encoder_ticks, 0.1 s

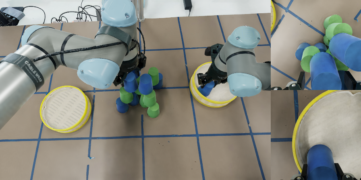R joints 83 -78 115 -127 -89 -8, 516 -303 95, -1 0 -100, 0 -100 0, 48. L joints -111 -104 -92 -74 90 -56, 493 39 230, 1 0 -100, 58 -82 0, 68. Camera 188 -5 813, 40 4 -91, -2 -100 -5
2989,1164,3351,600,1030,1958,48,787,867,1006,1203,3071,1409,68

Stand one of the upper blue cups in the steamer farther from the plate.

2989,1165,3351,600,1030,1958,14,787,867,1006,1203,3071,1409,64
